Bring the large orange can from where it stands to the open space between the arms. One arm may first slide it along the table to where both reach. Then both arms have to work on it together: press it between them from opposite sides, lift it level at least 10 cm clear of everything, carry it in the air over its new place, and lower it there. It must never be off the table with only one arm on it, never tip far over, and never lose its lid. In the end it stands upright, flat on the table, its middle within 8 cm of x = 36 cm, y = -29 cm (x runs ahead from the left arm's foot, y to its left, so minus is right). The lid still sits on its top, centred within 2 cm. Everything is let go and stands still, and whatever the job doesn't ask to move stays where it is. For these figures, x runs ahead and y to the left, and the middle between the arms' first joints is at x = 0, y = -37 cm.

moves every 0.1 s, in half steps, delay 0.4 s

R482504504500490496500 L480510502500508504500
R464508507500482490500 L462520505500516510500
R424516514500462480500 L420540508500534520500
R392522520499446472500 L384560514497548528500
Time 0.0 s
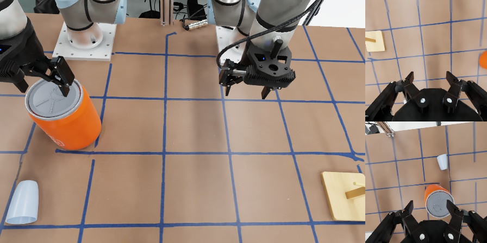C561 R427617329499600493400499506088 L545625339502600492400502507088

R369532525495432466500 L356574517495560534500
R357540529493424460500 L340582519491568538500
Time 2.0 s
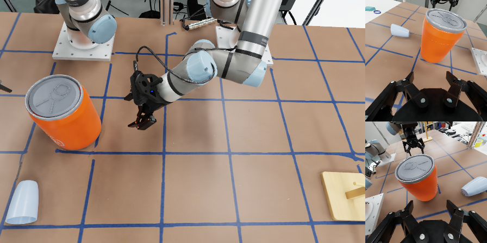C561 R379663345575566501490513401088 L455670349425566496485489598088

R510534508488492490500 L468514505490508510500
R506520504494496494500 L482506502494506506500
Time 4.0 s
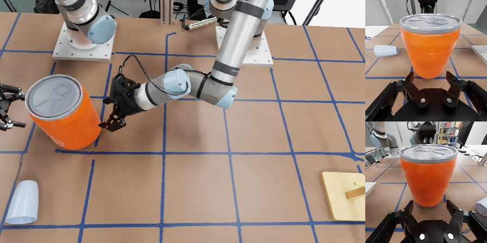C561 R389675349582557502503500400088 L436675351418557497497500600088

R512498500 L490500500
R508498500 L496500500
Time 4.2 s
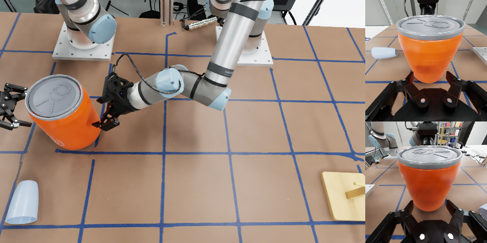C561 R393675350582557502503500400088 L431675351418557497497500600088

R504498500
R504498500
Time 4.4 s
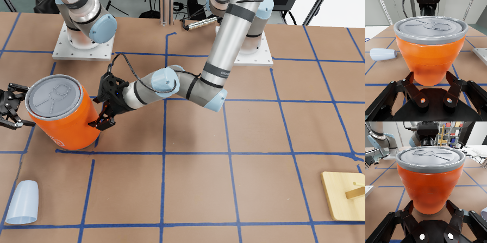C561 R394674350582557502503500400088 L430675351418557497497500600088

hold
hold
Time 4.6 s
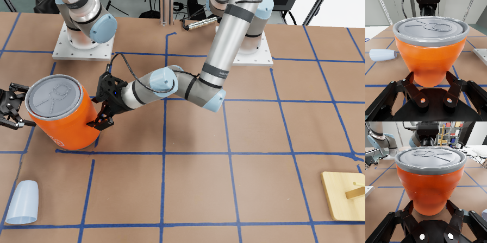C561 R395674350582557502503500400088 L429675351418557497497500600088

hold
hold
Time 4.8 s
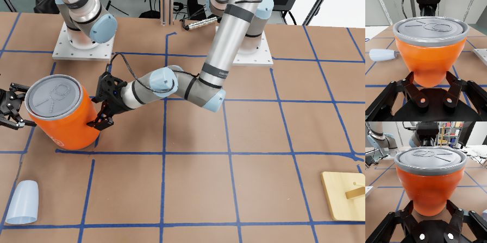C561 R395674350582557502503500400089 L429675351418557497497500600089

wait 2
R500498500
L498500500
R502498500 L498498500
R502496500
R502488500 L498490500
R504480502 L498480500
R504452502 L498450500
R504426502 L498420500
R514392504 L508384504
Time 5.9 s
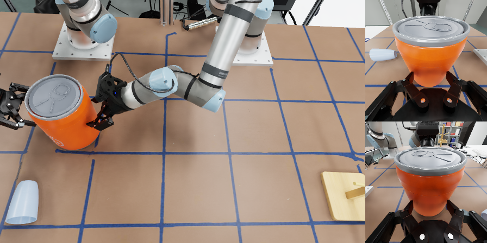C561 R395674350582557502503500400089 L429675351418557497497500600089

R526366509 L520358506
R556358517 L550352515
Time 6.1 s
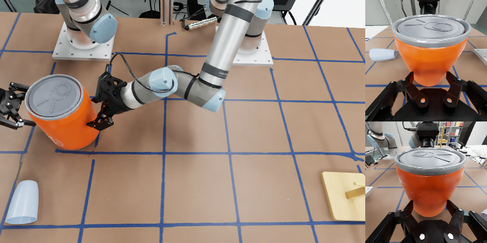C561 R395673350582558502502500400089 L429674351418558497497500600089

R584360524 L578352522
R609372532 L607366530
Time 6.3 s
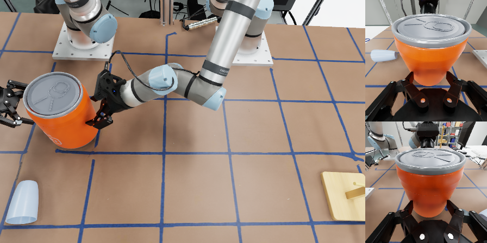C561 R395668350582558502502500400089 L429669351418558497497500600089

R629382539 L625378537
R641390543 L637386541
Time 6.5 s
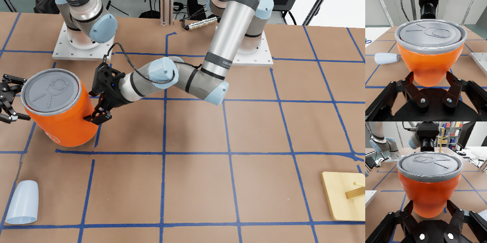C561 R397659350582558502502500400089 L430661351418558497497500600089

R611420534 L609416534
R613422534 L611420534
